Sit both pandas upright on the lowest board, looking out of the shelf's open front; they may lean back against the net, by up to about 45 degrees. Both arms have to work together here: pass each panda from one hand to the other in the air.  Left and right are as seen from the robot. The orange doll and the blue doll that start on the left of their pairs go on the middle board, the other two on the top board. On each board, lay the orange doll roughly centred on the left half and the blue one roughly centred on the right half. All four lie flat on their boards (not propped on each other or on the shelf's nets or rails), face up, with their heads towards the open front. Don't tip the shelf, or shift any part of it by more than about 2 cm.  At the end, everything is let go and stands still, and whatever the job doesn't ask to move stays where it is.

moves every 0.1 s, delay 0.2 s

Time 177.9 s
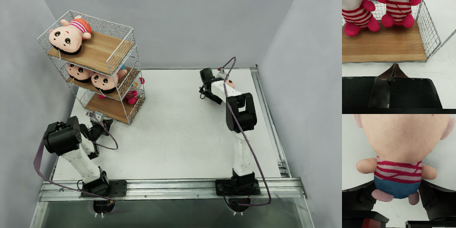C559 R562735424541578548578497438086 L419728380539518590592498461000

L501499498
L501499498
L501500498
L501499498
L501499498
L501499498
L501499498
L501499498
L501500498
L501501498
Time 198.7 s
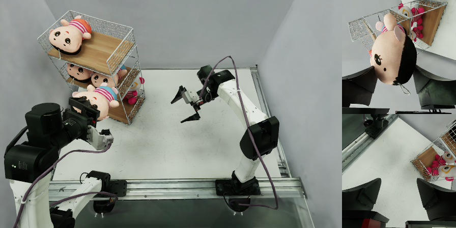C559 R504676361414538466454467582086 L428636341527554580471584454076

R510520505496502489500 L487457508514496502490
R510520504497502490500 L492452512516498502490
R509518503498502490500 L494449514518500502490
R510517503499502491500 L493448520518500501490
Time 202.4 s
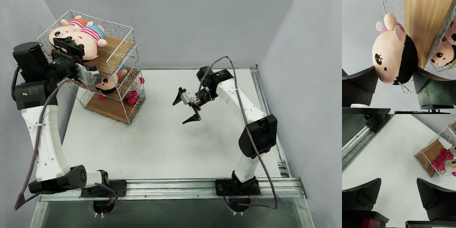C559 R506681362417545467452472583086 L417615388532528590481595477074

R501502500 L502487495504501502490
R501502500 L502488496504500502490
R501502500 L502488496504500502490
R501502500 L501489496504500502490
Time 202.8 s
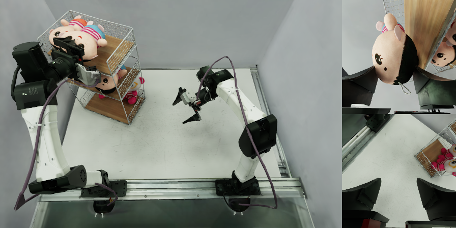C559 R506681362417545467452472583086 L417614388532528591481596477074

R500502500 L500489496504500502490
R500502500 L500489496503500502490
L501490495503500502490
R500502499 L501490495503500502490
L501490495503500502490
L500490495503500502490
L500490495503500502490
R500502499 L500490495503500502490
L508499504503501503490
L514507512503501504490
L518516519503501505490
L516523522503500505490
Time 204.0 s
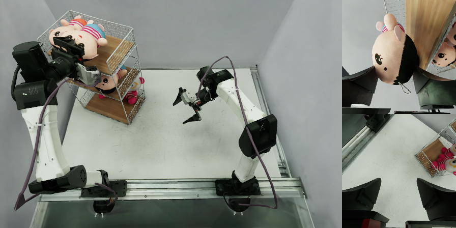C559 R506681362417545467452473584086 L418614389533527590481596478074

L507518517504497505490
L501511511506496504490
L496508503503496503490
L494506499501496502490
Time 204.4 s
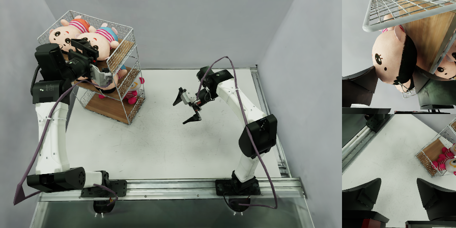C559 R506681362417545467452473584086 L425622396536527589477595480074

L494505498499496502514
L495506497499497502514
L495505497499497502513
L495505497499497502500
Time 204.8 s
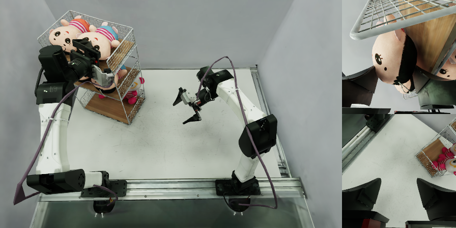C559 R506681362417545467452473584086 L425623397535525590477596483085

L496504496499497502500
L496504496499497502500
L496504496499497502500
L496504496499497501500
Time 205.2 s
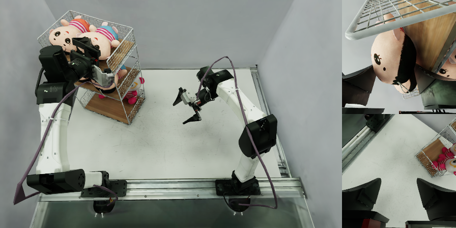C559 R506681362417545467452473584086 L425623397535525590477596483086

L496504496
L495504492
L493504488
L491504481
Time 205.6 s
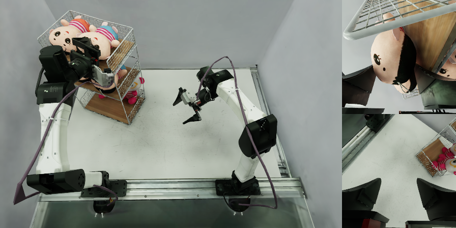C559 R506681362417545467452474584086 L425623397535525590477596483086

L491503475
L487503467
L484503461
L485505458497500502500
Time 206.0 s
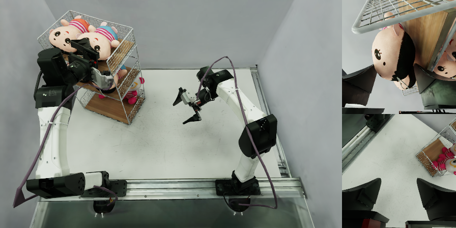C559 R506681362417545467452474584086 L423622393533523591477596484086

L487506459497501502500
L491508464496502501500
L494511471495502501500
L496513477494502500500
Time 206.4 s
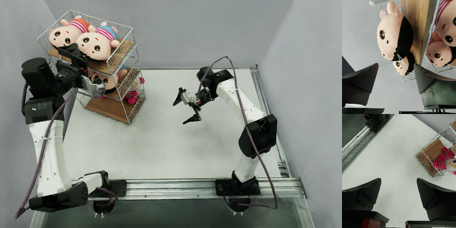C559 R506681362417545467452474584086 L418619381531521593476596486086

L498513480494502500500
L498511482495502500500
L498509483496501500500
L499507484497501500500
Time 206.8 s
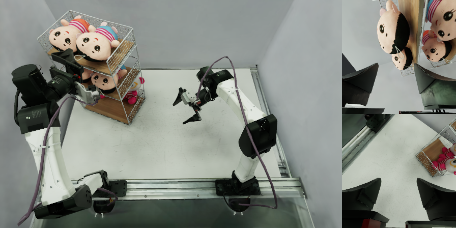C559 R506681362417545467452474584086 L416620376532523592477596484086

L499506484497501501500
L499506485497501501500
L499507487497501500500
L500506489497501500500
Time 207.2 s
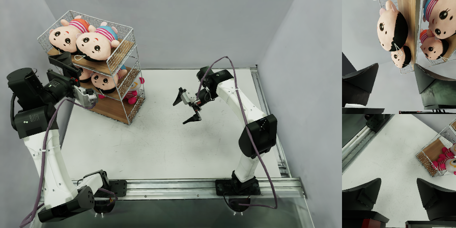C559 R506681362417545467452474584086 L415620373533523592476596484086

L501505491
L502505492
L502504493
L501504493
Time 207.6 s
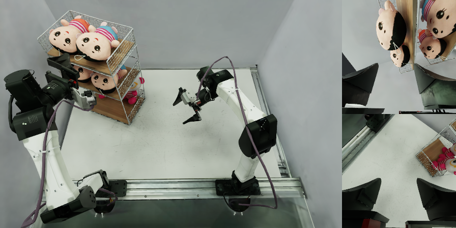C559 R506681362417545467452474584086 L415620372533524591477596484086

L501504493
L501504493
L501504493
L501504493
L501504493
L501503494
L500502496
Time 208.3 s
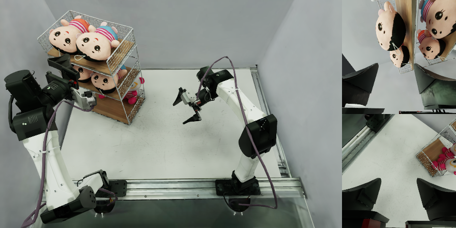C559 R506681362417545467452474584086 L415621371534524591477596483086

L499501499
L499501500
hold
hold
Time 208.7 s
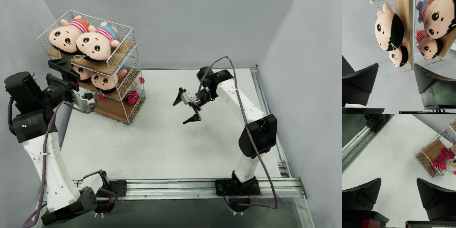C559 R506681362417545467452474584086 L415621370533525591476596482086

hold
hold
hold
hold
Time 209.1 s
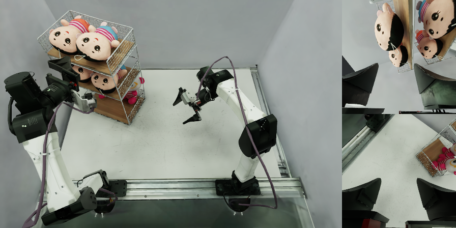C559 R506681362417545467452474584086 L415621370533525591476595482086

hold
hold
hold
hold
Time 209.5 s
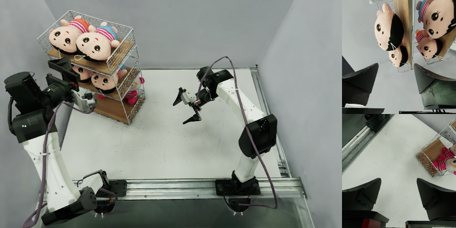C559 R506681362417545467452474584086 L415621370533525591476595482086

hold
hold
hold
hold
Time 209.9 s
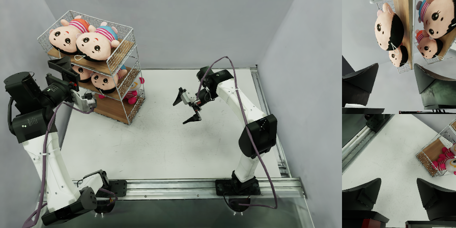C559 R506681362417545467452474584086 L415621370533525591476595482086

done
